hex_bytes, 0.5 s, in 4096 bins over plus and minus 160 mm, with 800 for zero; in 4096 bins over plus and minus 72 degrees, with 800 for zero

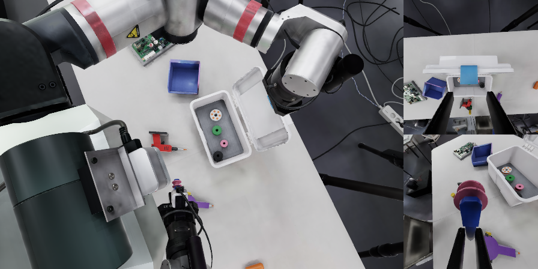R -83 763 -81, -20 70 68, 97 22 7, 15. L 198 626 196, 1 100 1, 34 0 -94, 58. Camera 918, 0 99 15, 100 0 0

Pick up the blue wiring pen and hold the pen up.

A0F8FF72676D91D8BEFFF800800800800800800546
